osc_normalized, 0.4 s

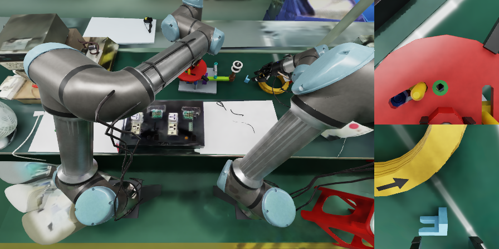R 680 -410 68, 30 54 -79, -88 48 0, 50. L 686 -14 148, -1 1 -100, 67 74 0, 37. Camera 76 1 753, 38 0 -93, 1 -100 0

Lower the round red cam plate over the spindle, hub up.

[0.000, 0.000, 0.000, 0.000, 0.000, 0.000, -0.13, -0.005, 0.000, -0.002, -0.002, -0.003, -0.001, -0.19]
